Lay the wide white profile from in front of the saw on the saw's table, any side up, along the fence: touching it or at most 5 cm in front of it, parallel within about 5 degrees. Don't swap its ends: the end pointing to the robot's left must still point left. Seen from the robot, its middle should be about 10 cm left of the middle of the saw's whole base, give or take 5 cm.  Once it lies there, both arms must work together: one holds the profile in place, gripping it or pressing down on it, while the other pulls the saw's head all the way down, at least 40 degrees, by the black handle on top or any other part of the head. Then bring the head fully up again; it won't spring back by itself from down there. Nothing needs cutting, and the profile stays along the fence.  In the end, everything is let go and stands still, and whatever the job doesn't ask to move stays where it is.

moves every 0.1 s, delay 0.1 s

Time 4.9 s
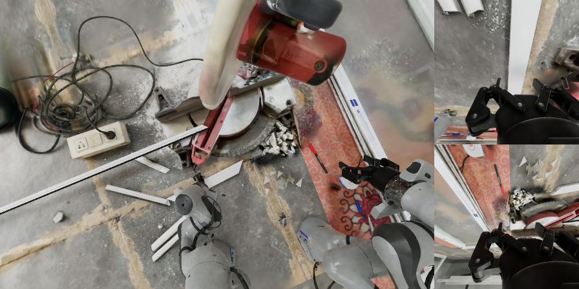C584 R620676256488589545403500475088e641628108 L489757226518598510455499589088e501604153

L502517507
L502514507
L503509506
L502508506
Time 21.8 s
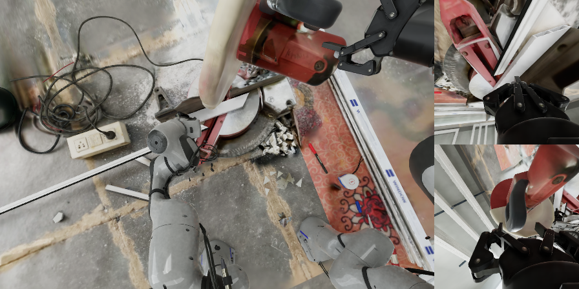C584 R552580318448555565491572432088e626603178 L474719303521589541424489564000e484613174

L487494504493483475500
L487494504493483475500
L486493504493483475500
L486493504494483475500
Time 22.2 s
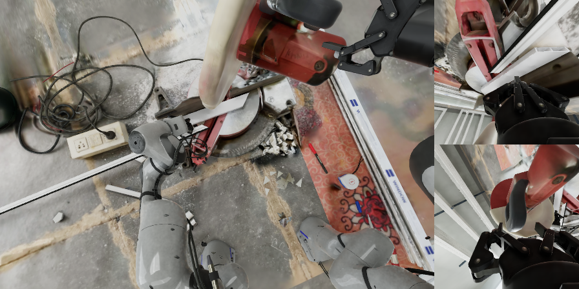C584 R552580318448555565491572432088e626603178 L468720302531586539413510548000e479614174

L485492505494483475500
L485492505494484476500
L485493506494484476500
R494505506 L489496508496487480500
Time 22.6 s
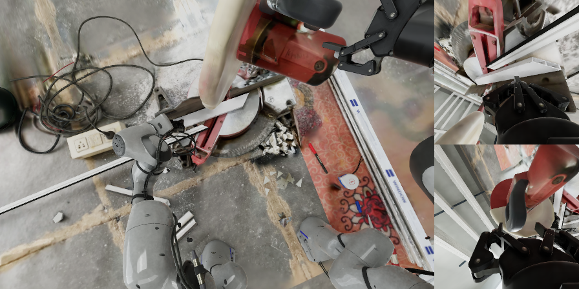C584 R552580318448555565491572432088e626603178 L461720301541582540409531529000e474617175

R489511511 L492498510497490483500
R483516517 L497505513499494487500
R478518522 L499510515500497490500
R475517525 L501511514501499492500
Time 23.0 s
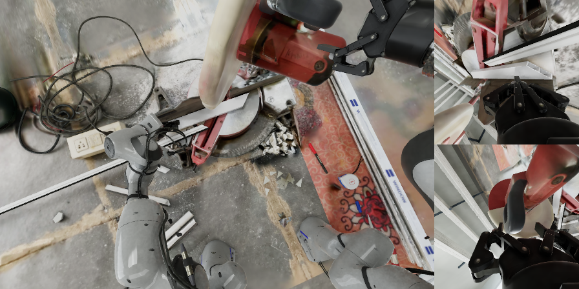C584 R551584319448556564491571430088e625603179 L456723301545579541411542517000e470619177

R476515525 L502509513502500493500
R481508520 L503503512503500494500
R487501514503500500481 L503500512503500496500
R491495509503500501481 L504502509503501496500
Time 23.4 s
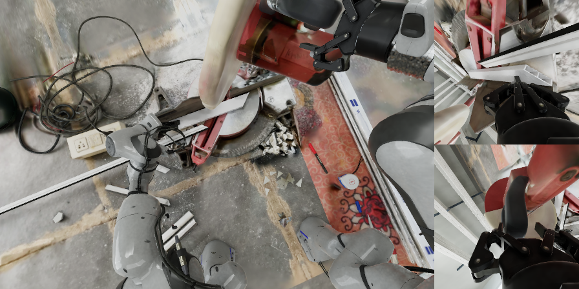C584 R546590324448557564491571430087e622603182 L456728302548578541412546515000e468622179

R493492506503500501460 L504506508503501497500
R494493504502499501460 L504510508503501497500
R492498503501499500460 L504513508503501497500
R491502501500498499460 L504516508503501497500
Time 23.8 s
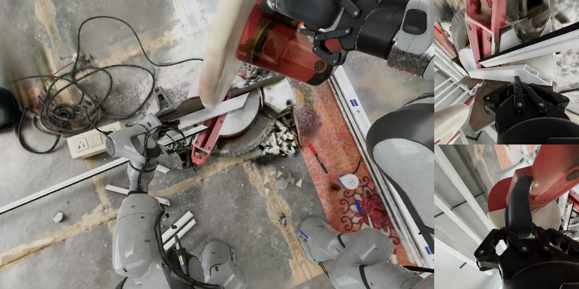C584 R546588326448554566489573432056e622604183 L456728302548578541412546515000e467623179

R490504500499498499460 L504518508503501497500
R490505498499498499460 L504521507503502497500
R489505497499498499460 L504524507503502498500
R489506496 L504526506502502498500
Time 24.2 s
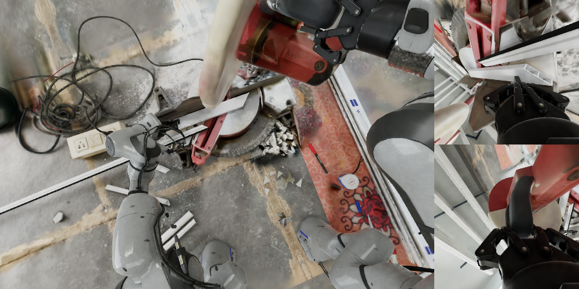C584 R546588326448554567489573432054e622604183 L456728303548577542413546515000e467623179

R489506496 L504526506502502498500
R489506496 L504526505502502498500
R489506496 L504526505502502498500
R489506496 L504526505502502498500
R489506496 L504526505502502498500
R489506496 L504526505502502498500
R489506496 L504526505
R489506496 L504526505
R486508489499497499490 L504526505
R482511482498497499490 L504526505
R480513477498496499490 L504526505
R478514472497496499490 L504526505
R476516468497496499490 L504526505
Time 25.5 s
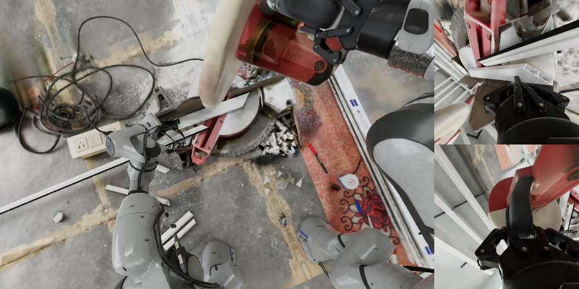C584 R546588326448553567488573433054e622604183 L456728303548577542413547515000e467623179

R475517465496495498490 L504526505
R473519461496494498490 L504526505
R471520457495493498490 L504526505
R470522454495493498490 L504526505
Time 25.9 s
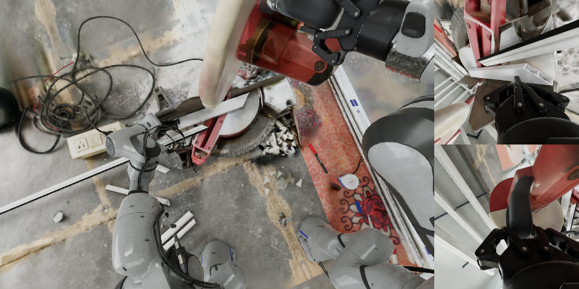C584 R546588326449552569487574434054e622603182 L456728303548577542413547515000e467623179

R468523451495492497490 L504526505
R467525447495492496490 L504526505
R466526445495491496490 L504526505
R464528442496491496490 L504526505
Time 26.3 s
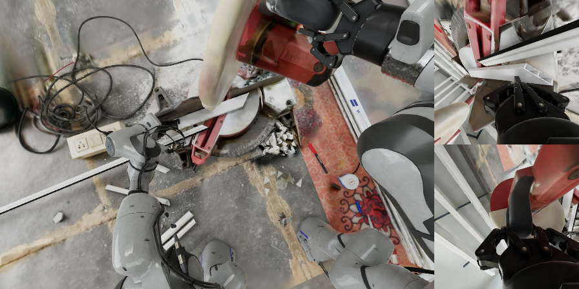C584 R546588324450551570486575435054e623603180 L456728303548577542413547515000e467623179

R463529440496491495490 L504526505
R465528443495491496490 L504526505
R464530440496490495490 L504526505
R465529444495490496490 L504526505
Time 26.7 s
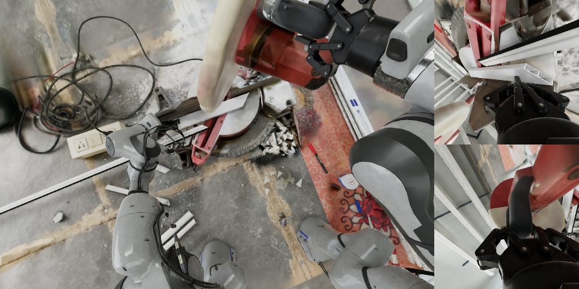C584 R544589321451550571487577437054e625603177 L456728303548577542413547515000e467623179

R464531440495490495490 L504526505
R465530443495491495490 L504526505
R463534437496491494490 L504526505
R464533441496491494490 L504526505
